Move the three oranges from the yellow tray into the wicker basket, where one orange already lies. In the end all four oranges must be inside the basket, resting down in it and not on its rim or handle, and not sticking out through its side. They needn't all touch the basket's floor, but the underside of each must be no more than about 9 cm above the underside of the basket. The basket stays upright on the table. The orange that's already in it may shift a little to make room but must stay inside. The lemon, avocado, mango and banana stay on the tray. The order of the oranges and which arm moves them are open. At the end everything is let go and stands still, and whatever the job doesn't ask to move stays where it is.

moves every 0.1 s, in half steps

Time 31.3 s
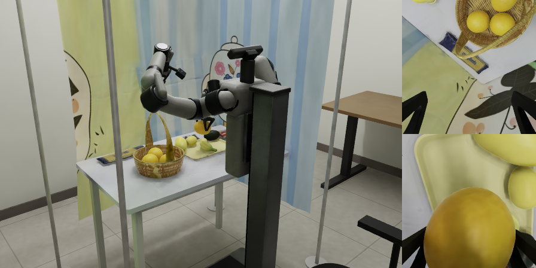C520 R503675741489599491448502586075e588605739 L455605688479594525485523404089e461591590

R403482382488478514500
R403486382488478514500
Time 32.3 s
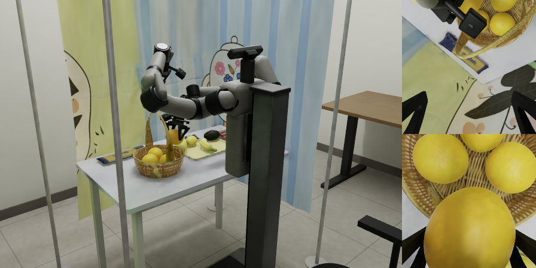C520 R469673702480595475429504570075e559618733 L455605688479594525485523404089e461591590

hold
hold
hold
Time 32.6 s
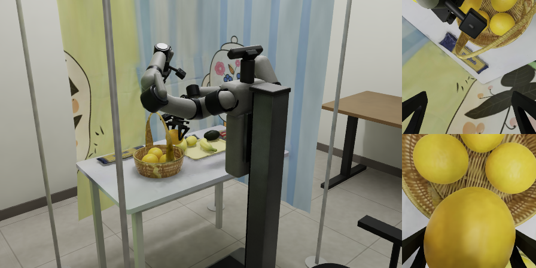C520 R469673702480595475429504570075e559618733 L455605688479594525485523404089e461591590

R490516494
R479528488502504501500
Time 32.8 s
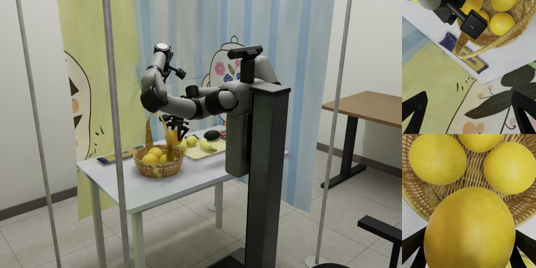C520 R468675702480595476429503571075e557619732 L455605688479594525485523404089e461591590

R476550479
R475566477498504499500
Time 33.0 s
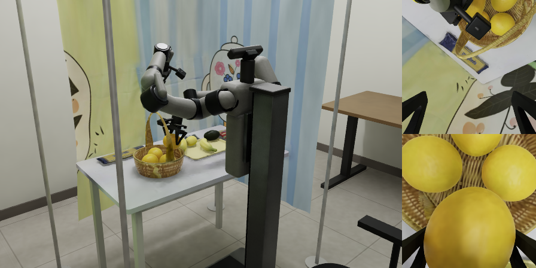C520 R465681700479595477431503572075e555623730 L455605688479594525485523404089e461591590

R481564482
R486552483
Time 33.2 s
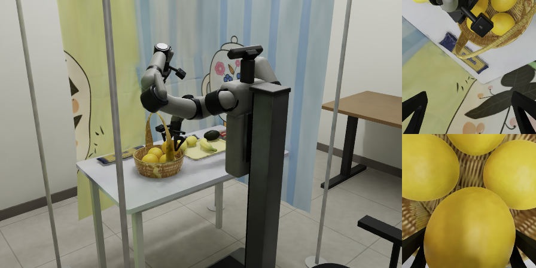C520 R464687699480595477432504573075e554627728 L455605688479594525485523404089e461591590

R491534489
R495526493
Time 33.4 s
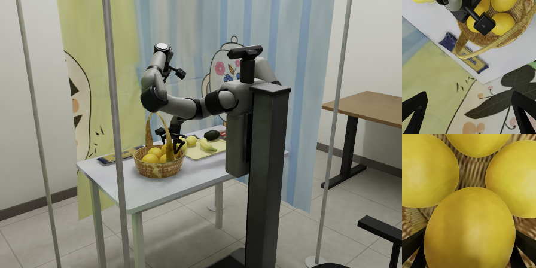C520 R464690698480595476432504573075e553629727 L455605688479594525485523404089e461591590

R495512496500498503515
R495504496500498503515
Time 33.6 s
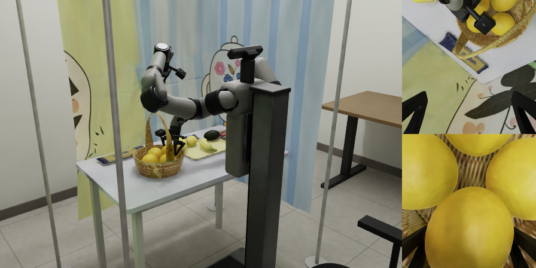C520 R463692698480595476432504573084e553629727 L455605688479594525485523404089e461591590

R497500497499498502510
R497498497
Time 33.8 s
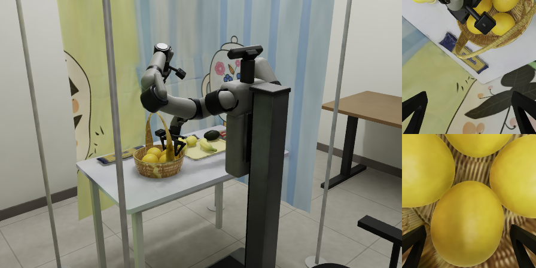C520 R463692698479595476432503573089e553629727 L455605688479594525485523404089e461591590

hold
hold
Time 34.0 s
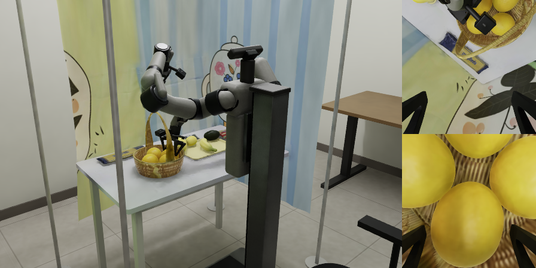C520 R463692698479595476431503573089e553629727 L455605688479594525485523404089e461591590

hold
hold
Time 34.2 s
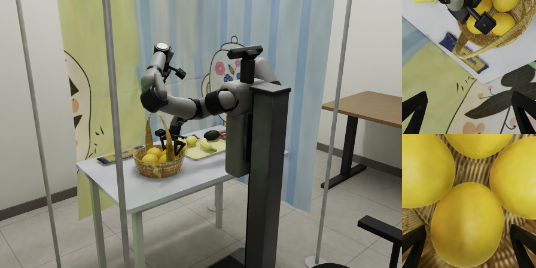C520 R463692698479595476431503573089e553629727 L455605688479594525485523404089e461591590

hold
R500484500
R502466501
R515438513
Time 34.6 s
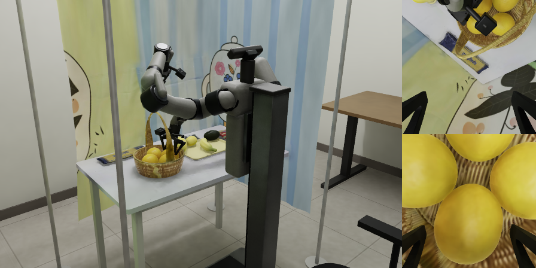C520 R463690697479595476431503572089e553629727 L455605688479594525485523404089e461591590

R528414526
R557414556512492492500
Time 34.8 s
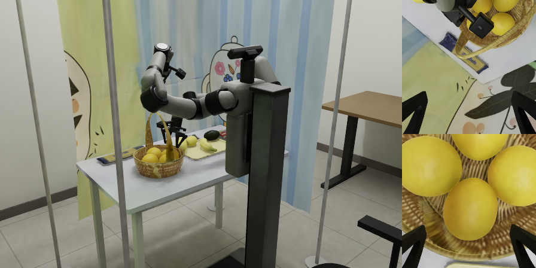C520 R465681699479594475430503572089e555624730 L455605688479594525485523404089e461591590

R582422574522482487500
R588444582532470480500
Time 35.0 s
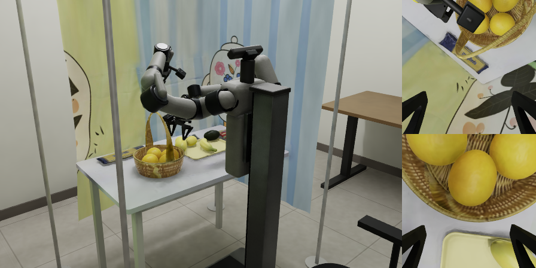C520 R472674705484597481426501567089e560614735 L455605688479594525485523404089e461591590

R585464579536462476500
R562478563531472482500
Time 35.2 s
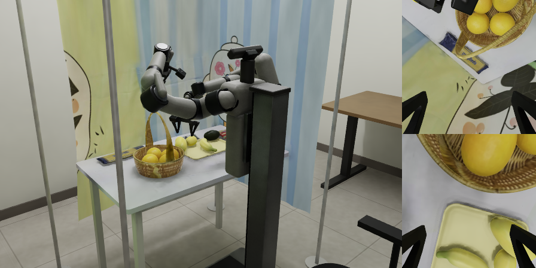C520 R483670713496600492416501554089e565600736 L455605688479594525485523404089e461591590

R538478551522484490500
R518488523509492495500
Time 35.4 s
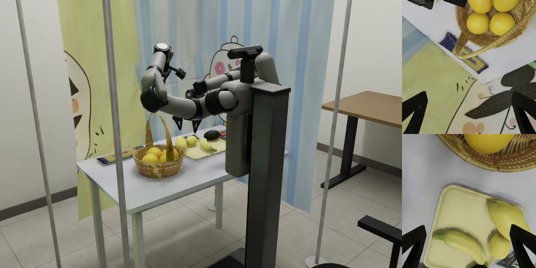C520 R486669717499600498414500551089e566595736 L455605688479594525485523404089e461591590

R509496505
R503496500
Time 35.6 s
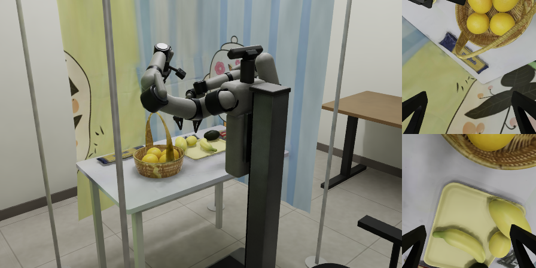C520 R486669717500600499414501550089e566594736 L455605688479594525485523404089e461591590

R503498500
R504498501
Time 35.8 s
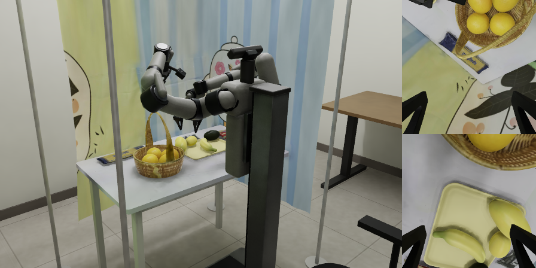C520 R486669717500600499413500550089e567594736 L455605688479594525485523404089e461591590

hold
hold
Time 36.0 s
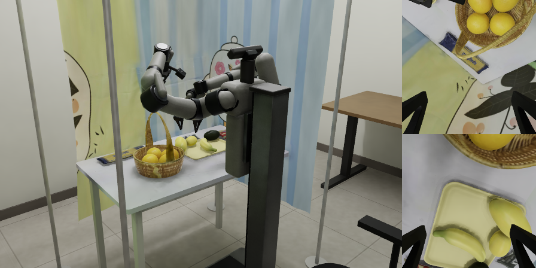C520 R486669718500600499414500550089e567594736 L455605688479594525485523404089e461591590

hold
hold
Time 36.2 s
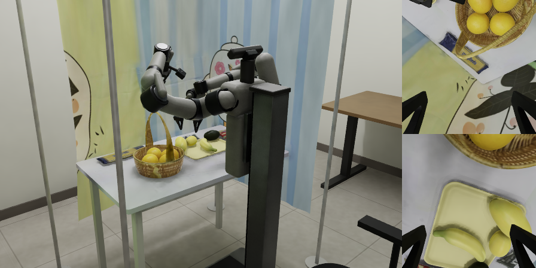C520 R486669718500600499413501550089e567594736 L455605688479594525485523404089e461591590

hold
hold
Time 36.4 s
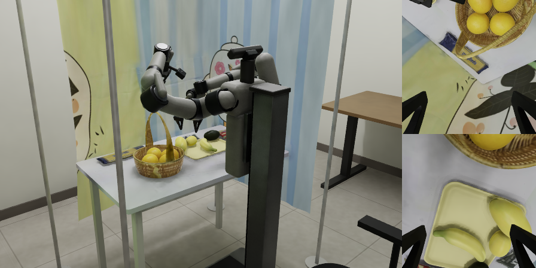C520 R486669718500600499413501550089e567594736 L455605688479594525485523404089e461591590

hold
hold
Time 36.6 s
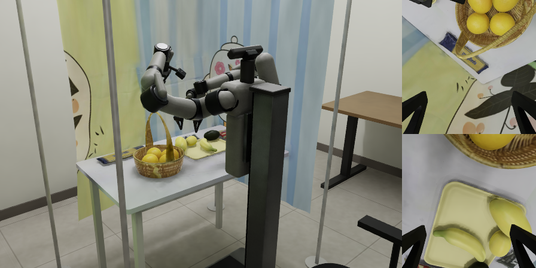C520 R486669718500600499413501550089e567594736 L455605688479594525485523404089e461591590

hold
hold
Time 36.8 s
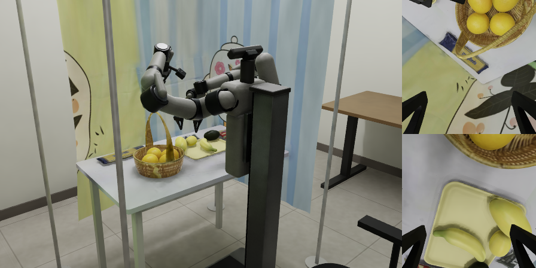C520 R486669718500600499413501550089e567594736 L455605688479594525485523404089e461591590

hold
hold
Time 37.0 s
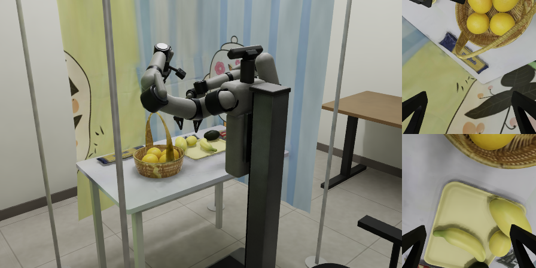C520 R486669718500600499413501550089e567594736 L455605688479594525485523404089e461591590

hold
hold
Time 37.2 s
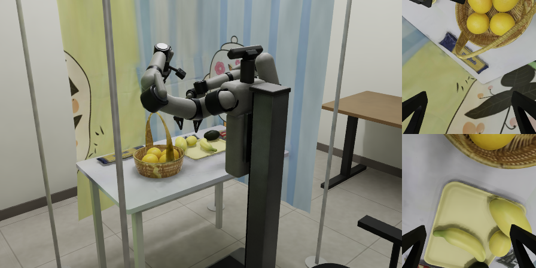C520 R486669718500600499413501550089e567594736 L455605688479594525485523404089e461591590

done
